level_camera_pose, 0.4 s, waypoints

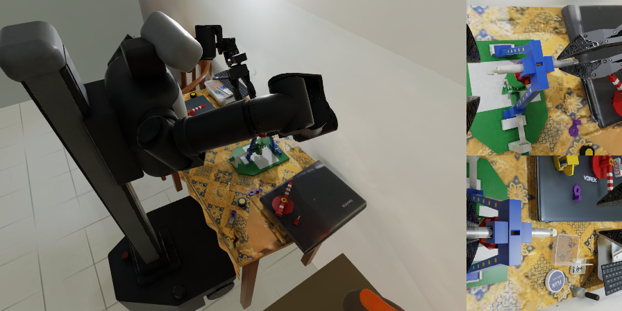R 155 771 832, -35 71 61, 87 0 50, 12. L 64 715 954, 34 83 -44, -91 18 -37, 33. Camera 959, 0 74 67, 100 0 0
R539693458465571561587500550012 L516679489534583456409518463033

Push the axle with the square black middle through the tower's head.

R538693459465571561587500550030
